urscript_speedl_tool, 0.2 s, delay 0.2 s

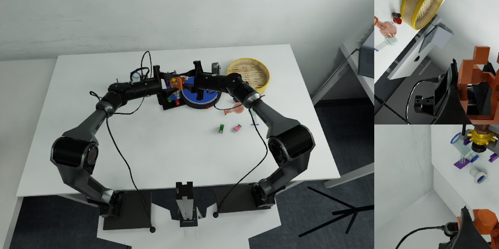R -21 662 543, -77 44 47, 8 79 -60, 34. L -51 650 522, 88 23 42, -8 -80 60, 41. Camera 924, -1 89 46, 100 1 0

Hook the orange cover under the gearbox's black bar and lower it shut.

speedl(in_tool([0.001, 0.002, 0.001, 0.00, 0.00, 0.00]), a=5) # right
rq_move(167) # right
speedl(in_tool([0.000, 0.000, 0.000, 0.00, 0.00, 0.00]), a=5) # left
rq_move(186) # left
